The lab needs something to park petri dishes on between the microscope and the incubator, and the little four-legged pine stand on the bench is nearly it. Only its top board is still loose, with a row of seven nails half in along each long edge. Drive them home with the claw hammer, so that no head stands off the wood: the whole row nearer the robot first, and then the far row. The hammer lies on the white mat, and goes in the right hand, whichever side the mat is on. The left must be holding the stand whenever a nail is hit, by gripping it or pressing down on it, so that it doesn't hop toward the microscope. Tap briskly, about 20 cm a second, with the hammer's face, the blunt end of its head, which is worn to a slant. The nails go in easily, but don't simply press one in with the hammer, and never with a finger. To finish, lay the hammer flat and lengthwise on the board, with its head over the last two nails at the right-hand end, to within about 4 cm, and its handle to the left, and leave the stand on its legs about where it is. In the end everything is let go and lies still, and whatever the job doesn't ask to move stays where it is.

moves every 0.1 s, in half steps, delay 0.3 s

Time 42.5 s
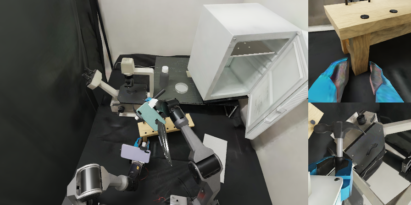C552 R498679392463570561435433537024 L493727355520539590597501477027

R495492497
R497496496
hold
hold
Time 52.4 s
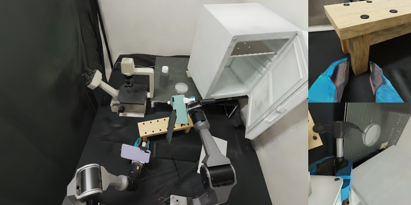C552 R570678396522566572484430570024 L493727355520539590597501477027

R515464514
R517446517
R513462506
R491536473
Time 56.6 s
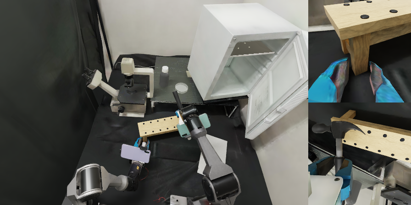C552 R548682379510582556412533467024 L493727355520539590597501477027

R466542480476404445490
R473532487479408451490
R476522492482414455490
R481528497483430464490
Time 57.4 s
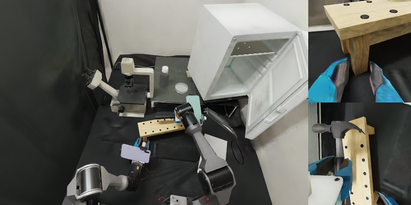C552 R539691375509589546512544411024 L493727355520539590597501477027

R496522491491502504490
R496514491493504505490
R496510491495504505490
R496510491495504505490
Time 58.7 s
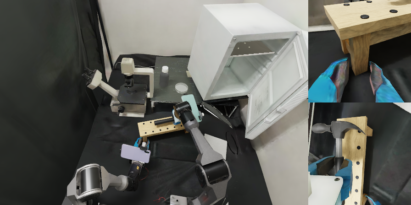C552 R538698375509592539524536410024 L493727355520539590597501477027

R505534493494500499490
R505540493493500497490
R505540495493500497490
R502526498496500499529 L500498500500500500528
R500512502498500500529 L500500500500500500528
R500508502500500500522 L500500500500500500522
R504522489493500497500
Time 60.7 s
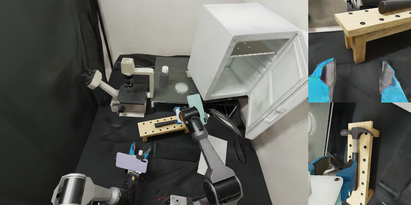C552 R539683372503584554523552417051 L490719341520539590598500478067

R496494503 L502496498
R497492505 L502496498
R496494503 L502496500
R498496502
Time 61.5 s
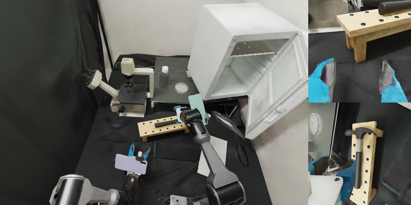C552 R539681373502582557522555420051 L489718340520538590598501478067

hold
hold
hold
hold
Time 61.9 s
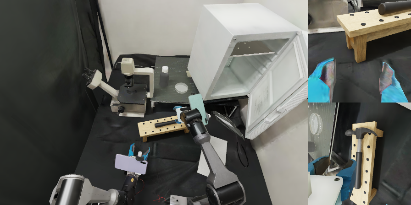C552 R539681373502582557522555420051 L489718340520538590598501478067

hold
hold
hold
hold
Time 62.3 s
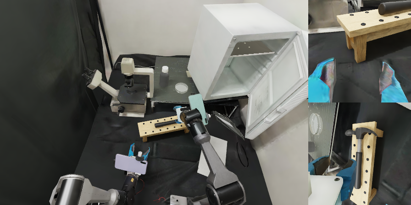C552 R539681373502582557522555420051 L489718340520538590598501478067

hold
hold
hold
hold
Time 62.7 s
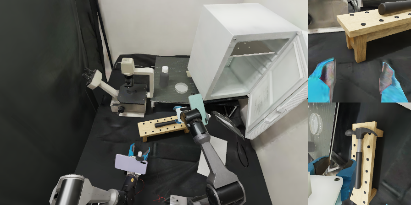C552 R539681373502582557522555420051 L489718340520538590598501478067

done
